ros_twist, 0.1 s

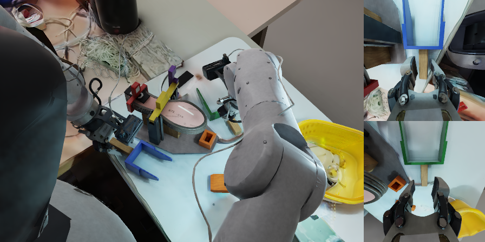R 578 -44 112, 20 17 -96, 81 -58 7, 42. L 364 163 68, 13 -50 -86, -99 -4 -12, 34. Camera 16 -229 986, 46 28 -84, 52 -85 0

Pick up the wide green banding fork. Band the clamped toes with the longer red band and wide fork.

right_twist: {linear: {x: 0.000, y: 0.000, z: 0.000}, angular: {x: 0.00, y: 0.00, z: 0.00}}
right_gripper: {position: 0.042}
left_twist: {linear: {x: -0.012, y: 0.000, z: -0.008}, angular: {x: 0.00, y: 0.00, z: 0.00}}
left_gripper: {position: 0.037}
